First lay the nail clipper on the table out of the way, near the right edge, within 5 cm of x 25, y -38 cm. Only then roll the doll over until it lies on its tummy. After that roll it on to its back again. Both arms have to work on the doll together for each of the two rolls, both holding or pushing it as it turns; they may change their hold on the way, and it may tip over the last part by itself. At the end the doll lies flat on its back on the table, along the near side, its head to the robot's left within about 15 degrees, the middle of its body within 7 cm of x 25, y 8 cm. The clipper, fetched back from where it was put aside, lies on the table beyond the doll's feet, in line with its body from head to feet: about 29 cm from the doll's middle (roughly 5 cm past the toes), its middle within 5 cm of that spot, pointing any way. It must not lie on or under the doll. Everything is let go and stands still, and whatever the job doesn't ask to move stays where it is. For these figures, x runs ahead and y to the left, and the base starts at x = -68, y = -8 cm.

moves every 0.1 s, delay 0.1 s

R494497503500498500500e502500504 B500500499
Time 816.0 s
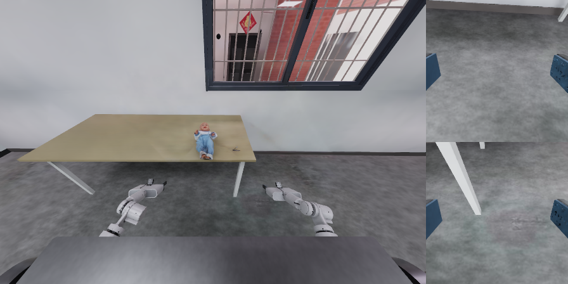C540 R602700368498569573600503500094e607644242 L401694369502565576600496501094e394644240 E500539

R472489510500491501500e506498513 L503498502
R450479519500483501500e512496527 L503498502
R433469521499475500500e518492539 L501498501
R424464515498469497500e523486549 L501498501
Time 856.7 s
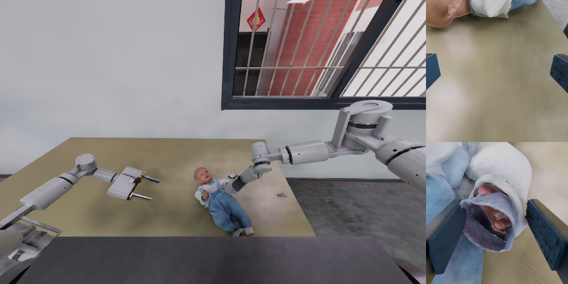C540 R521660345472591532573498568050e604555320 L417656336588548495496497400094e342607275 E500539

R488500503500488500490 L502505500499500495500
R490500502499492500490 L502503500499500496500
R490500502499493500490 L502503500499500496500
R488500503500489500490 L503505501500500496500
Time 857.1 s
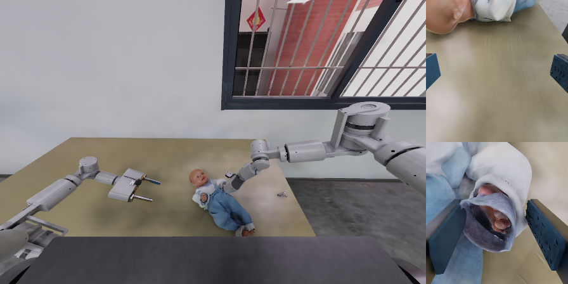C540 R517660346468591528563498578050e604557320 L418659336590542494496495400094e345609275 E500539

R490500501499492501490 L502504500499499497500
R490500501499493501490 L502503500499499497500
R487500503500489500490 L503504500500500497500
R491500502500492500490 L503503500
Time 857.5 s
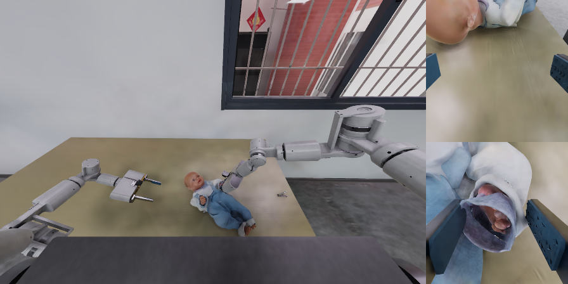C540 R512660347464591522550498587050e603559320 L419660336592538494496495400094e347610276 E500539

R490500501499493501490 L503503500499500498500
R487500502499489500490 L503504500499500497500
R490500501499492500490 L503502501
R491500501499493500490 L504502500500500498500
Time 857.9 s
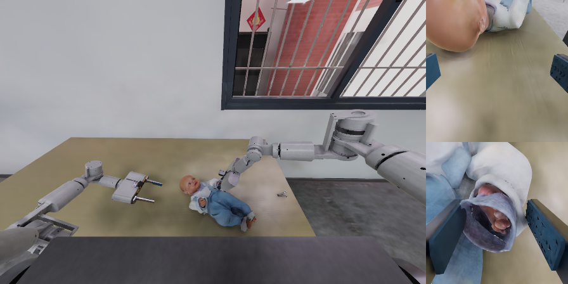C540 R508660348462591517537499593050e601563320 L420662336594535494496494400094e349611278 E500539

R490500502500491500490 L504502500
R490500501500492501490 L504502500
R490500501499492501490 L504502500
R491500501499493500490 L504502500
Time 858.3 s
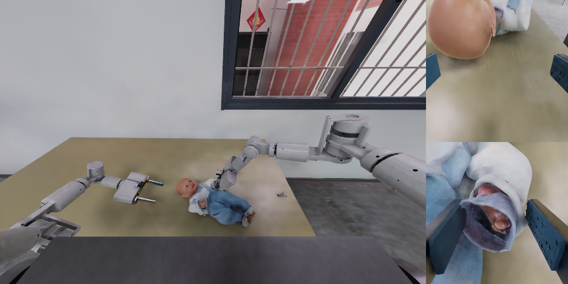C540 R504660349460591512525499597050e598566319 L422662336594533494496494400094e351612278 E500539

R491500500499494500490 L504502500
R492500500500494500490 L503501499
R493500501500495500490 L503501499
R494500501499495500490 L502501500
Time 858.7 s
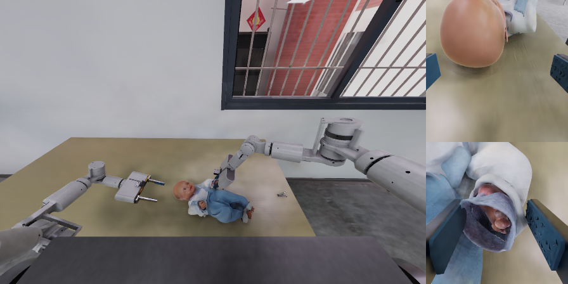C540 R501660350459591507515499599050e594568319 L423662337594533494496495400094e351613278 E500539

R494500500499495500490 L502501500
R495500500500496500490 L503501500
R495500500500496500490 L503501500
R496500500499496500490
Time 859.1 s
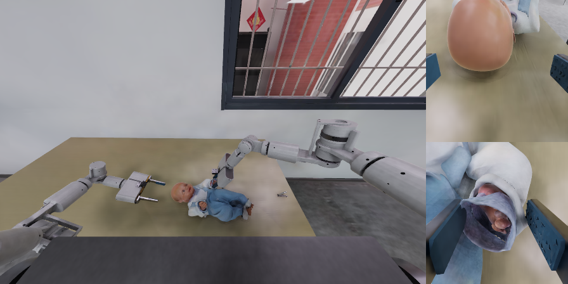C540 R499660350459591504508499600050e591570319 L424662337594533494496495400094e351613278 E500539

R496500500
R497501500500498500490 L501500500
R497501500 L502500500
R497500500499498500490
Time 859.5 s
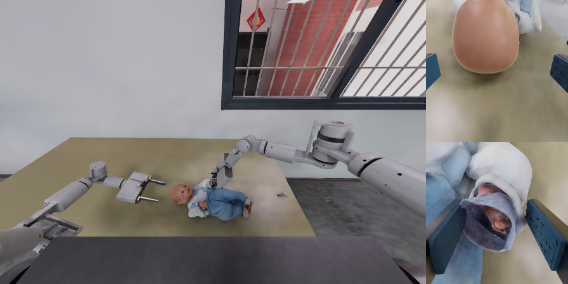C540 R497661351459591502503499600050e589571318 L425662337594533494496495400094e351613278 E500539

R497500500499497500490 L501501500
R497500499 L501501500
R497501499500498500490 L501501500
R497501500 L501501500
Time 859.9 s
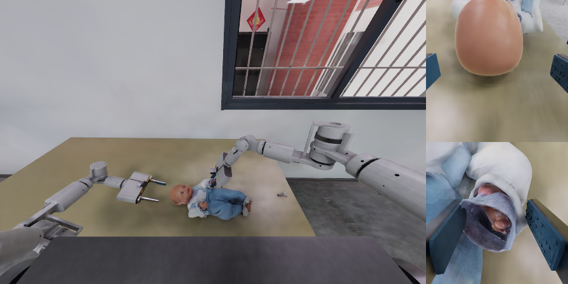C540 R496661351458591501500499600050e587572318 L425663337594533494496495400094e352613278 E500539

R497501500500498500490 L501501500
R498500500500497500490 L501500499
R498500500 L501500499
R497501500499498500490 L501501500
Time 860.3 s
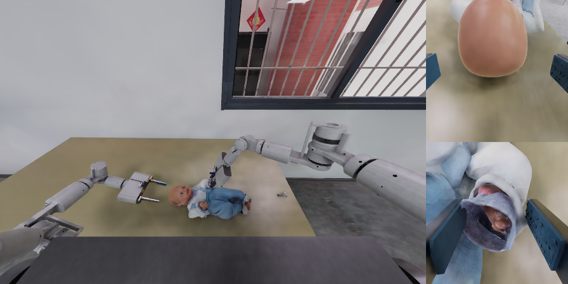C540 R495661351458591500497499600050e585572318 L426663337594533494496495400094e352613278 E500539

R497501500 L502501500
R498500499500499500490
hold
Re501505499
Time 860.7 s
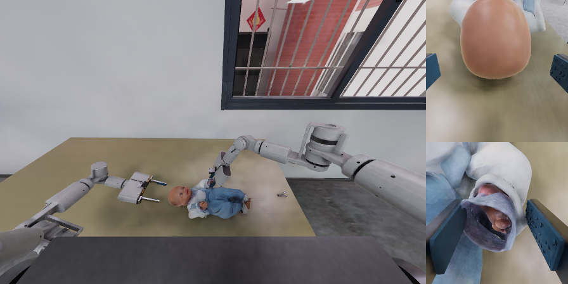C540 R494661352459591498494499600049e584573317 L426663337594533494496495400094e352614278 E500539

Re501506499
hold
hold
hold
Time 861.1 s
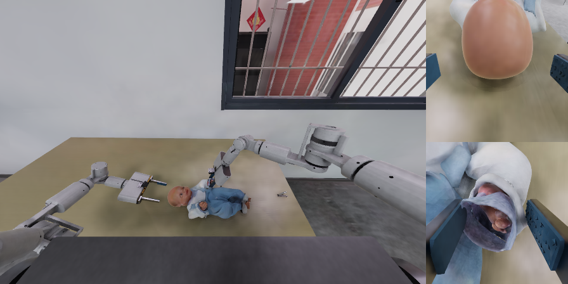C540 R494661351458591499494499600049e584574317 L426663337594533494496495400094e352614278 E500539

R500500499499500500540
R500500500499500500540
R508485501500500501539
R515470501501500501526
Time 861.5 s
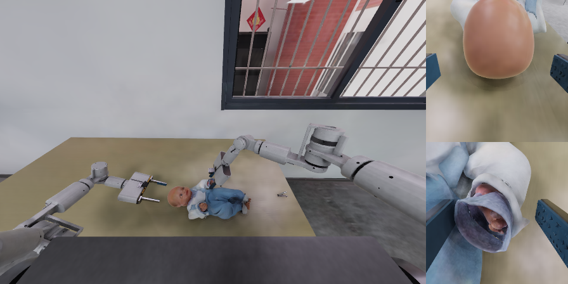C540 R494660351458591497494500600074e585573317 L426663337594533494496495400094e352614278 E500539

R528462503500500504513
R536460502500501507500
R542462503500502509500
R543464502499502511500
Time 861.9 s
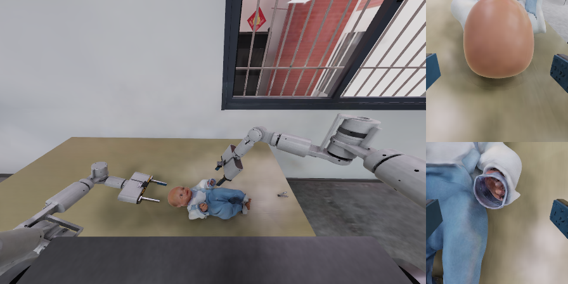C540 R506644351451587497495500600093e603567319 L426663337594533494496495400094e352614278 E500539

R544464503499502512500
R544464502499502512500
R526480502499502506500
R508495502
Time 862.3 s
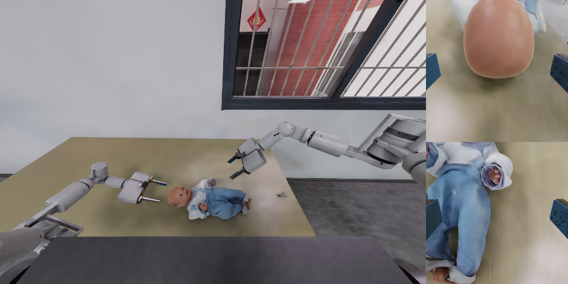C540 R522630351438578498497501600093e627565314 L426663337594533494495495400094e352614278 E500539

hold
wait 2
R500502499500499501500e501503499
R498505495499498503500e502512498
R496508492497498506500e503524495
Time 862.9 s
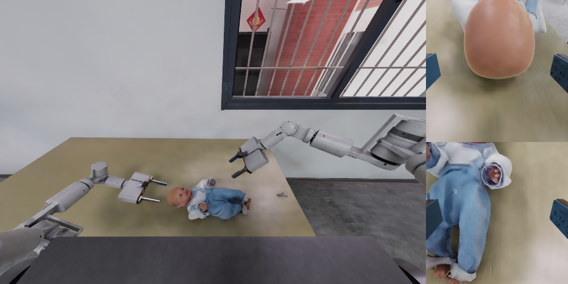C540 R522629351436577497497501600093e628567313 L426663337594533494496495400094e352614278 E500539

R496512490495497509500e505535492
R498516488494497512500e506544487
R502519487494498514500e508550481
R508523487495499514500e509553475
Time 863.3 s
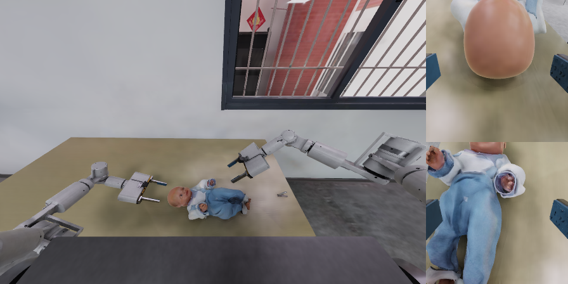C540 R521634346426566489491506599093e630582309 L426663337594533494496495400094e352614278 E500539

R514526488495501515500e509554469
R521530489496502515500e509552463
R528534489497504513500e509549459
R533537487498506512500e510544455
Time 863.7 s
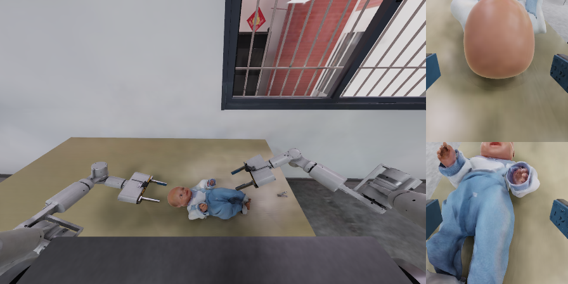C540 R528645342413548487490509599093e634603295 L426663337594533494496495400094e352614278 E500539

R538538485499506510500e510538454
R540538483500507508500e509531455
R540536483500507506500e509525457
R538532482500506504500e507519462
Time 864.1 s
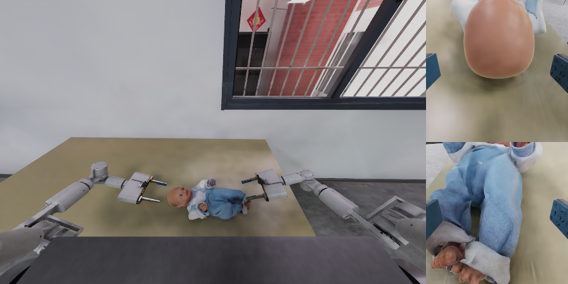C540 R543660336407535495498508600093e638618277 L426663337594533494496495400094e352614278 E500539

R532526483501505502500e507513468
R524520486501504501500e506509475
R515512492e503505485
R506504497e501502494
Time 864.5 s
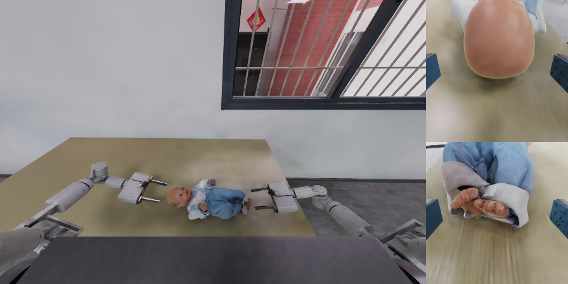C540 R555670330405532501504506600093e640624265 L426663337594533494496495400094e352614278 E500539

hold
hold
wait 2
R497502499 L505502499
R494504498 L511504497
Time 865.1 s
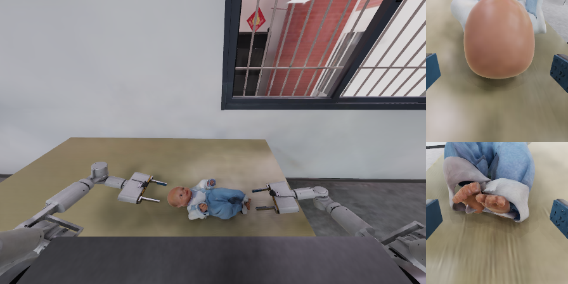C540 R556671330405532502504506600093e640624264 L427663337594533494496495400094e352614278 E500539

R493504498 L513504496
R493504499 L512504496499501499500
R494504499 L511504497
R494503499 L511503497
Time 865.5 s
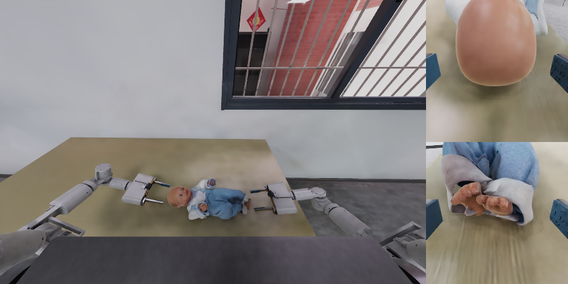C540 R554672329405532502504506600093e639625264 L431665335594532493495494400094e354616277 E500539

R495502499 L509503497
R494502499 L507503498
R493502500 L507503499
R493502500 L507503499
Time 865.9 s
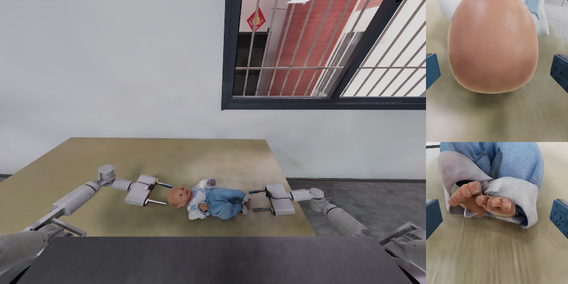C540 R551673329405532502504506600093e638626264 L435666334594532493495494400094e355617277 E500539

R494502500 L507502500
R494502500 L506502500
R495502500 L505502499
R495501500 L504502499
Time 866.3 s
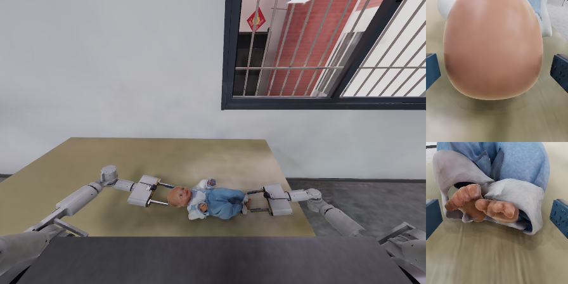C540 R549674329405532502504506600093e636627264 L438667334594532493495494400094e356618277 E500539

R496501501 L504502500
R496501501 L504501500
R496501500 L503501500
R497501500 L503501500
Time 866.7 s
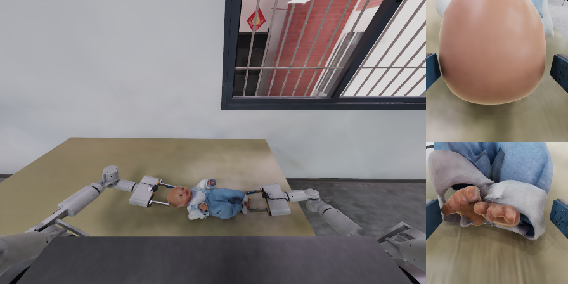C540 R547674329405532502504506600093e635627264 L439668334594532493495494400094e357619277 E500539

R497501500 L503501499
R497500500 L503501500
R497500500 L502501500
R498501500 L502501500
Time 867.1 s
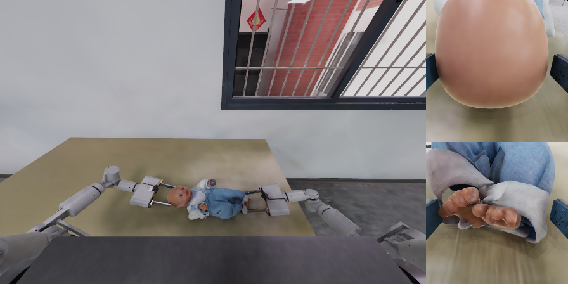C540 R546675329405532502504506600093e635628264 L440668334594532493495494400094e358619277 E500539

R498501500 L502501499
R497501500 L503501499
R497500500 L503501500
R497500500 L502501500
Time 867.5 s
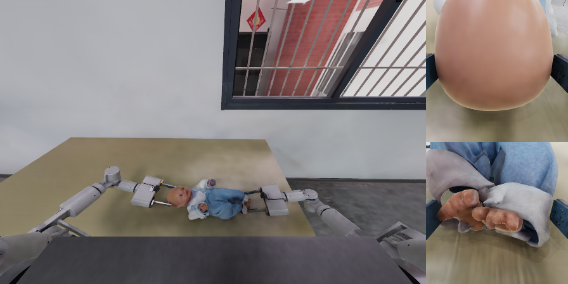C540 R545675329405532502504506600093e634628264 L441669334594532494495495400094e358620276 E500539

R498501500 L502501500
R498501500 L503501499
R498501500 L502500499
hold
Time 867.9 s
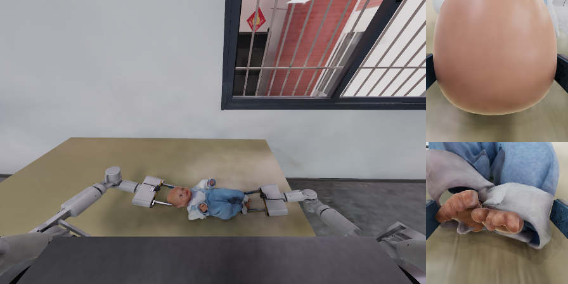C540 R544675329405532502504506600093e634628264 L442669334594532494495494400094e358620277 E500539

hold
hold
hold
R499500500500500500460 L500500500500500500460
R499500500500500500460 L500500500500500500460
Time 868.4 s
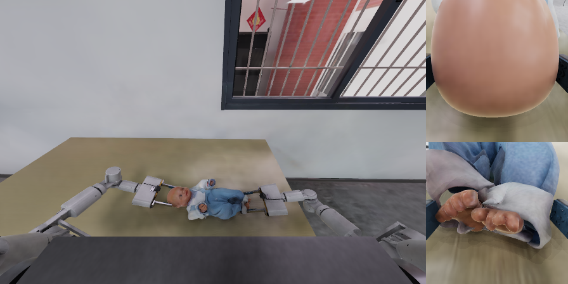C540 R544675329405532502504506600089e633628264 L442669334594532494495494400091e358620276 E500539

R500500501500500500460 L500500500500500500460
R500500500500501500460 L500500500500500500460
R500499500500501500460 L500500500500500500460
R500500500500500500460
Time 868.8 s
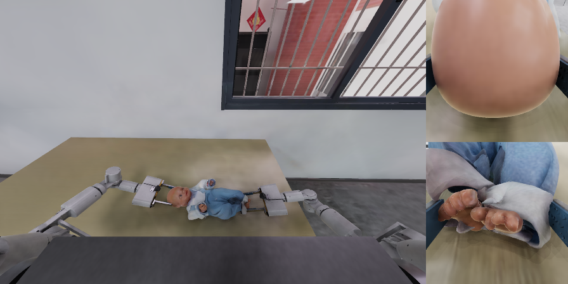C540 R544676329405532502504505600084e634628264 L442669334594532494495495400088e358620276 E500539

hold
hold
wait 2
R499483501493500499490 L501487500493499496490
R498466501487499498490 L501474500487498492490
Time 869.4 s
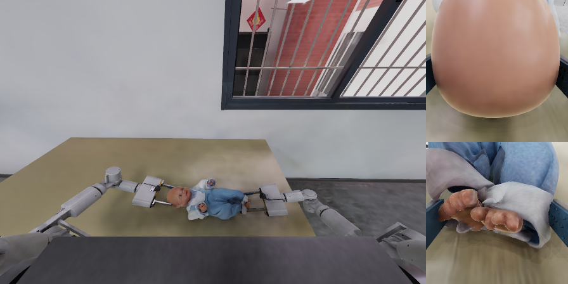C540 R544675328406533501504508600084e634628265 L442669333595532493495492400088e359620277 E500539

R499469501484499499490 L501476500484498493490
R500479501482500500490 L501483501482499495490
R500483501482500500490 L500486501482499496490
R500482501482499500490 L501485501482498496490
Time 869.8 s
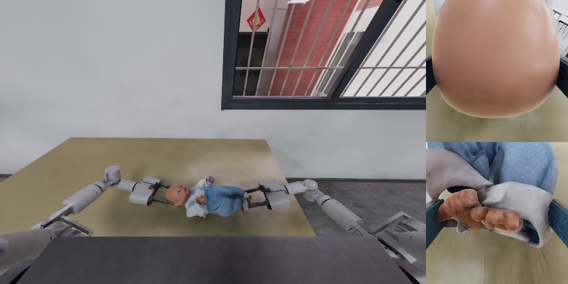C540 R544664328406534492504532595084e637623271 L442662333597522489497467406088e359618280 E500539

R499483501482499501490 L500486501482498496490
R499484502482500501490 L500487502482498496490
R499485502482502503490 L500488502483497497490
R499486502483503505490 L500489501483497497490
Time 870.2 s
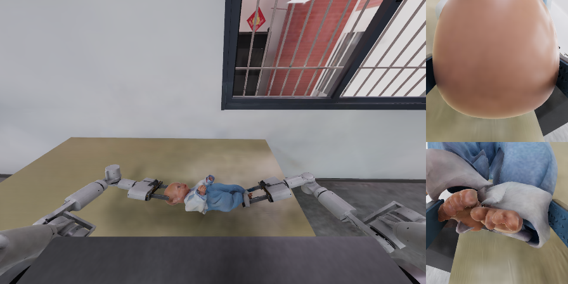C540 R544658329406529484503556582084e635620277 L442657332598513487497442418088e360617283 E500539

R499487501482504505490 L500490501483497497490
R498488501482505505490 L500490502483497497490
R498490501482505505490 L500492502483497498490
R499490501482505505490 L500493501483497498490
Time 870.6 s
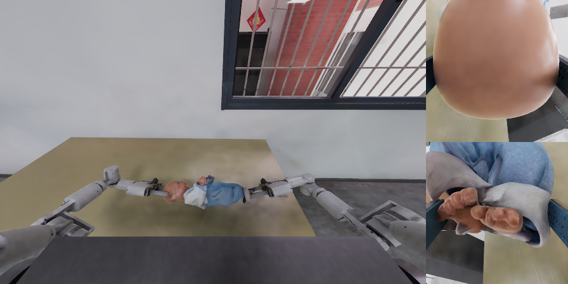C540 R544653329403519484504576564084e633621278 L442653333599507489498422437088e359616282 E500539

R499491501483505505490 L500494501483497498490
R499493501483506504490 L500495501483497499490
R499494500483506504490 L500495501483497499490
R499495500483506504490 L500497501484497499490
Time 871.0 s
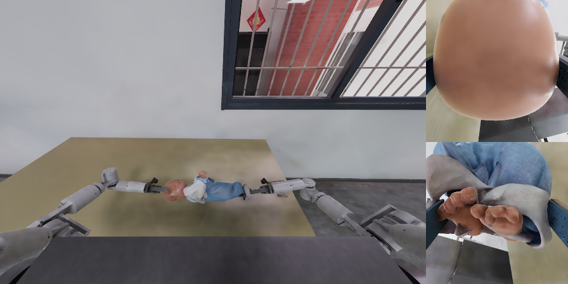C540 R544650330401509489504591542083e633623275 L441650333600502492499408460088e357616280 E500539

R499496501482506503490 L500498501484498500490
R499498500482506503490 L500498501483499500490
R499498500483506503490 L500499502483499501490
R499498500483506502490 L500499501484499501490
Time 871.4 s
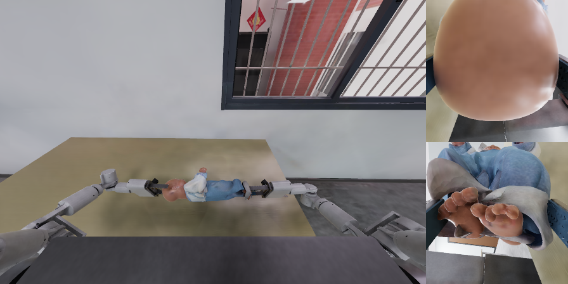C540 R543649331400503498503599516083e634625270 L441650333600501495500401486088e355616279 E500539

R500498500482507501490 L500499501484500501490
R500499500482507501490 L500500501484500501490
R500499500482506501490 L501499501484499501490
R500499500482506501490 L501499500483499501490
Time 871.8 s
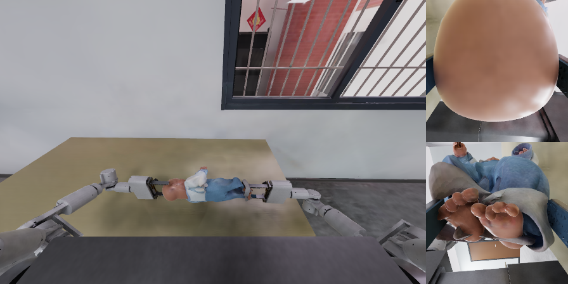C540 R543649331400502507502599490083e638626263 L441649334600501496501401512088e354614280 E500539

R500499499482506500490 L500500500484500501490
R500499499482506499490 L500500500484500501490
R500500500482506499490 L500499501484500501490
R500502499482506500490 L500499500483500502490
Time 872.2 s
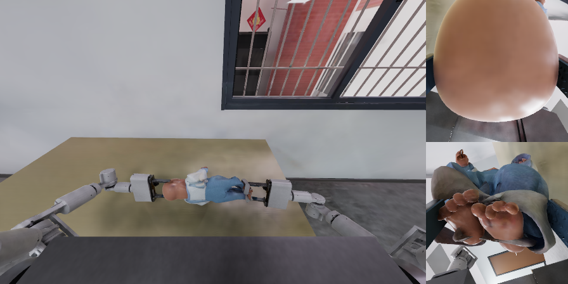C540 R543649331401506515500593464083e643625258 L441649334600501497502408538088e352613280 E500539

R500504499482506500490 L501500500483500502490
R500505500482505499490 L500500500484499502490
R499506500482505499490 L500500500484499503490
R499507500482505499490 L501500500484500503490
